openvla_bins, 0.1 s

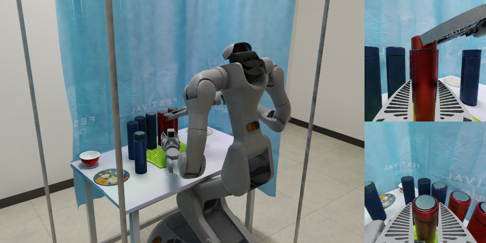R -65 -33 2038, -93 33 18, 6 -34 94, 61. L -75 72 2054, -9 -35 93, 100 -4 8, 57. Camera 897, 0 -94 -34

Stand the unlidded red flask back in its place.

128 128 129 128 119 125 42 127 128 128 128 137 132 34
